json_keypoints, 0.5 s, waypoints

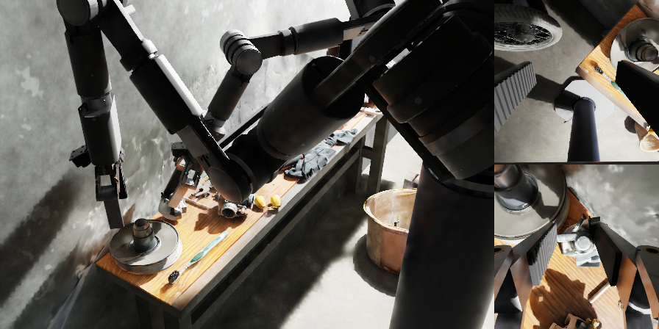R 549 187 71, 33 38 -86, 76 -65 0, 38. L 451 416 218, -7 2 -100, 66 -75 -6, 74. Camera -120 886 774, 47 -69 -55, -83 -56 0
{"right": {"points": [509.2, 141.1, 174.2, 526.6, 205.7, 70.5, 570.6, 168.4, 70.7]}, "left": {"points": [459.7, 413.4, 337.6, 482.3, 380.6, 215.1, 420.7, 451.2, 220.8]}}

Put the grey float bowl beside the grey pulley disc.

{"right": {"points": [507.8, 142.2, 157.2, 518.7, 211.8, 53.4, 574.3, 164.6, 53.2]}, "left": {"points": [459.8, 413.5, 337.5, 482.5, 380.9, 214.9, 420.8, 451.4, 220.6]}}
